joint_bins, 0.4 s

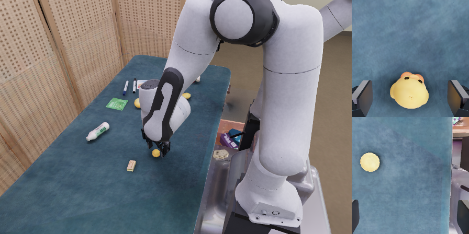R joints -1 -40 1 -154 0 113 44, 326 -251 307, -2 -1 -100, -100 -2 2, 85. L joints -6 14 -4 -152 3 166 53, 411 178 31, -1 0 -100, -94 35 0, 66. Camera 129 738 767, 25 -71 -66, -94 -34 0

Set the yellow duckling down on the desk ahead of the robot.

128 128 128 128 128 128 128 255 128 128 128 128 128 128 128 198
